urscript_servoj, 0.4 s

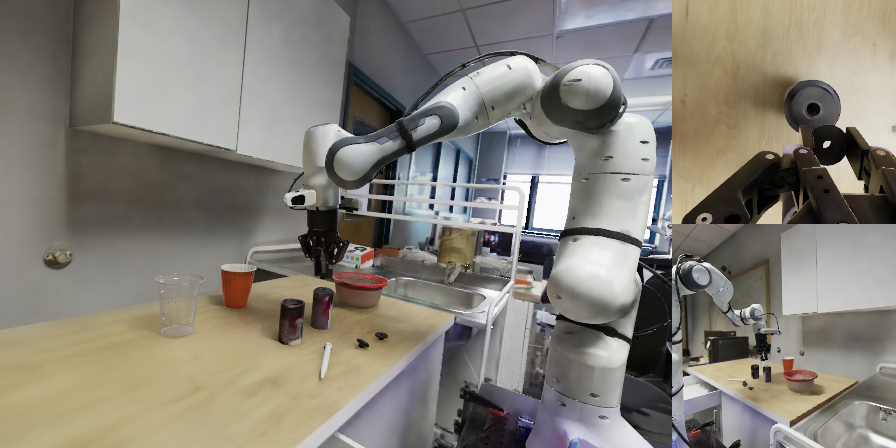R joints -15 0 29 -119 -13 117 -71, 533 83 295, 1 -19 -98, -100 -1 0, 30. Camera 85 741 464, 54 -84 -6, -83 -54 9
servoj([-0.2688, 0.0055, 0.5056, -2.0736, -0.2203, 2.0407, -1.2403])
rq_move(168)

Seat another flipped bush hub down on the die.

servoj([-0.2642, 0.0492, 0.5068, -2.0374, -0.2727, 2.0124, -1.1886])
rq_move(255)
